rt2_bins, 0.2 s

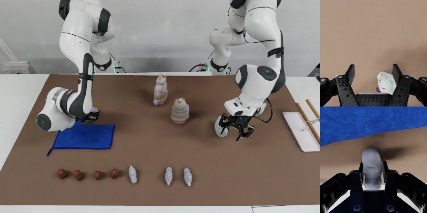R 450 -392 22, -63 23 -74, -33 -94 -1, 35. L 646 303 120, 20 -11 -97, -55 -84 -2, 70. Camera 1036 -40 875, -59 2 -80, 1 100 2

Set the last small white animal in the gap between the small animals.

0 128 129 132 128 128 139 254 118 141 128 128 128 119 38
